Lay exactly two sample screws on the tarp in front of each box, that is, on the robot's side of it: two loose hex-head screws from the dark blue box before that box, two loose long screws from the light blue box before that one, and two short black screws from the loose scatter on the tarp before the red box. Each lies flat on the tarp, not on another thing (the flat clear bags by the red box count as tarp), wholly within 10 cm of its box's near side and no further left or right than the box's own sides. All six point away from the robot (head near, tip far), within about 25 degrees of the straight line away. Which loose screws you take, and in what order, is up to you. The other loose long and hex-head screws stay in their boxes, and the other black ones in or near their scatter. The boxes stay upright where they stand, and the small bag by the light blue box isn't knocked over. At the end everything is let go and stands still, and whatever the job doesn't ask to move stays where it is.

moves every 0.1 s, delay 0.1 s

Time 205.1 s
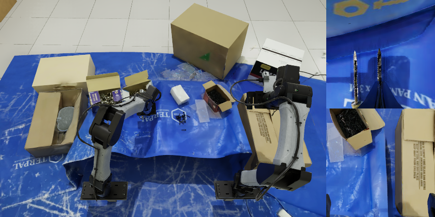C557 R599673366501588548600499499098 L479742401495591541600503506003

L499508499498499502500
L499507499
L498510498498499502500
L500500500500500500500
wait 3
L500501500500500500516
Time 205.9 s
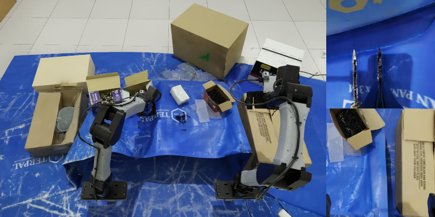C557 R599673366501588548600499499098 L479743401494592540600504505003

L500501500500500500516
L500500500500500500510
hold
hold
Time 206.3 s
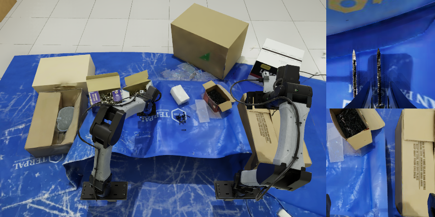C557 R599673366501588548600499499098 L479744401494591540600504505018

hold
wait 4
R490508504498496499460 L501479503505500498500
R481516508496492498460 L503458506509500495500
R466532514493485496460 L501435505512500494500
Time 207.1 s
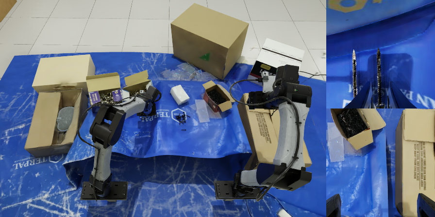C557 R598673366500588548600499501068 L479743401495591540600504505018

R458544519491481494460 L499416504513500494500
R452553521489478493468 L488422489509500496500
R451555521488477493487 L481434478505500498500
R450555520489476493500 L471443467504500498500
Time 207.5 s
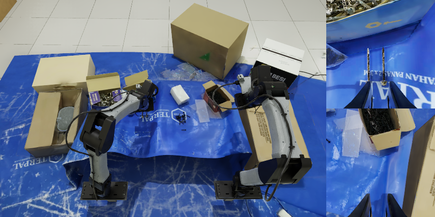C557 R582685373493591541597497524016 L476725398497589546600500506018

R450554520490475493500 L464452459503500499500
R448547524493474495500 L461458456
R446541528496473496500 L462461457503501499500
R445542527496472497500 L469475464500501500500
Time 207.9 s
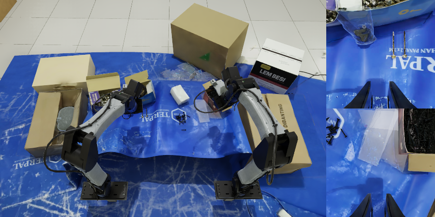C557 R565702382488595529587496550015 L464710385497588547600500507018

R443541527497471499500 L474488469497502501500
R443539526497471501500 L482494477497502501500
R444539524497471502500 L486491481
R453535520498476503500 L493488489
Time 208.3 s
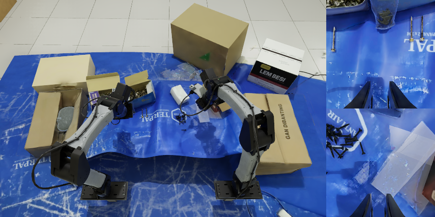C557 R549718390484597518569498572015 L455707376495590543600502508018

R462533516499480504500 L497490493
R478532505498487503500 L499494495
R489534497496492501500 L499495496
R494530493496496500500 L499494496
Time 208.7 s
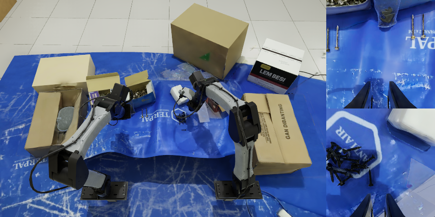C557 R540729395479597513556500583015 L453705375496590544600501507018

R496531490495497500500 L499494496
R496524492496497500500 L499494496
R497516493497498500500 L500494496
R497512494497498500500 L499494496
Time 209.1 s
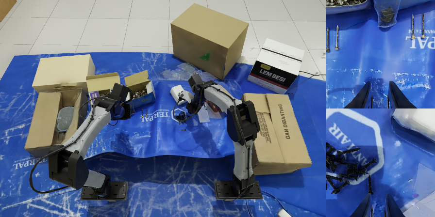C557 R540734395479597512554501584015 L453705374496590544600501506018

R497511493497498500500 L500495498
R497510494497498500500 L500496498
R497510494497498500500 L500496498
R496510494497498500500 L500496498
R496510494497498500500 L500496498
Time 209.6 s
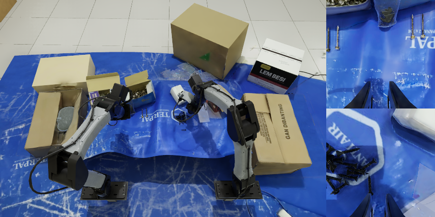C557 R540735395479597512554501584015 L453705374496590544600501506018

R496510494497498500500 L500497498
R497510494497498500500 L500497499
R497510494497498500500
R497509495497498500500
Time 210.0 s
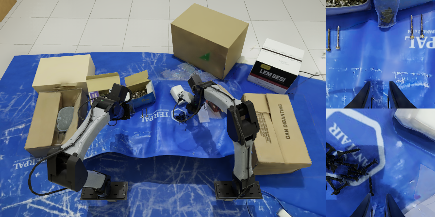C557 R539735395479597512554501584015 L453704374497589545600501506018

R498509495498498500500
R498508495
R498508495
R498506496
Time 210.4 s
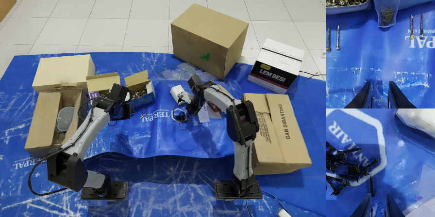C557 R539736394480597511554502584015 L453704374497589545600501506018

R498506496
R498506496
R498506496
R498506496
R498506496
R498505497
R498503498
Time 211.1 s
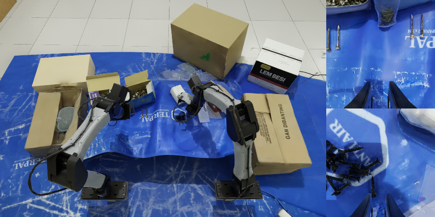C557 R539737394479597510553502585015 L453704374497589545600501506018

R499502499
R499502499
R500502500
R498505499498499501500
R496507499498499502500
R496508499498499502500
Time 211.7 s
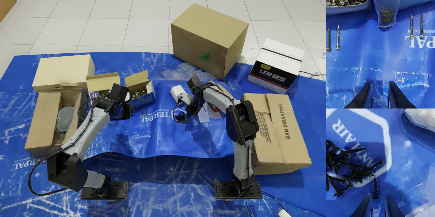C557 R539737393479597509552503585015 L453704374497589545600501506018

R496508499498499502500
R497509498497498501500
R498509498497499501500
R499509498
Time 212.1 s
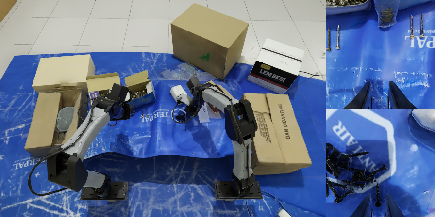C557 R538740393477597507551506586015 L453704374497589545600501506018

R499508499498500500500
R500508498
R501509498497500499500
R501509498497500499500
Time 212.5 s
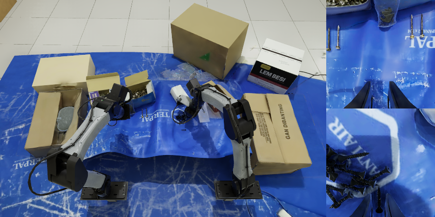C557 R538742393477597505551507586015 L453704374497589545600501506018

R500509498
R500500500500500500500
hold
R500500500
hold
R500499500500500500494
R500499500500500500494
R500500500500500500493
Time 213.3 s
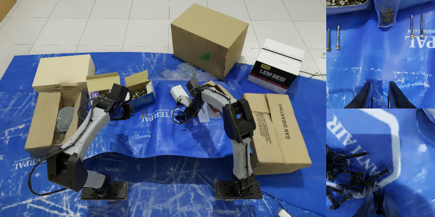C557 R538742393477597505551508586010 L453704374497589545600501506018

R500499500500500500495
hold
hold
hold
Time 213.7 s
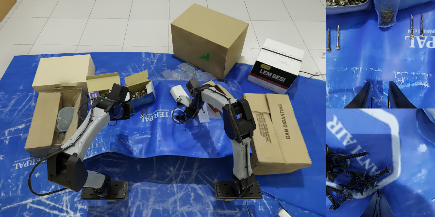C557 R538742393477597505551508586002 L453704374497589545600501506018

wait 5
R499478503505500502500
R498457506510500505500
R508436507510508504500
R518419506509517502500
R537436498505529499500
R552459495504539497500
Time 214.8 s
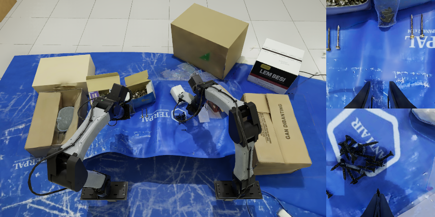C557 R539729390477597509556506583002 L453704374497589545600501506018

R568478488502546496500
R573490485502550496500
R571491488505550497500
R569488490508550498500
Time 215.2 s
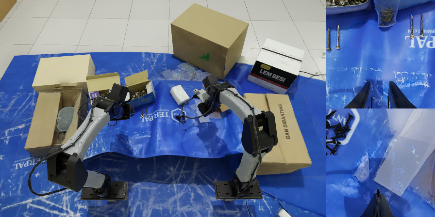C557 R556724385485597517584503553002 L453704374497589545600501506018

R556495494508541499500
R544504498507533499500
R528521500502521498500
R518532499497514497500
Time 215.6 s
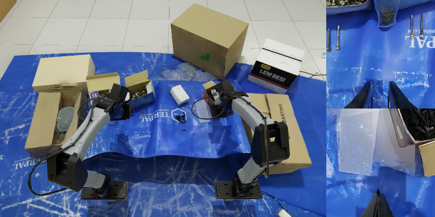C557 R570725382494596527598501520002 L453704374497589545600501506018

R512528500497509497500
R511526500498507497500
R511514501500505498500
R510506501501504498500
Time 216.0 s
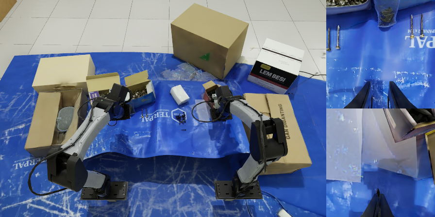C557 R571734381496597524599501514002 L453704374497589545600501506018

R510502502501504498500
R510502502500504498500
R509501502500504498500
R509501502501504498500
R509500503501504498500
R509500502501504498500
R509500502501504498500
R509500502501504498500
R509500502501504498500
R509500502501504498500
R508500502501504498500
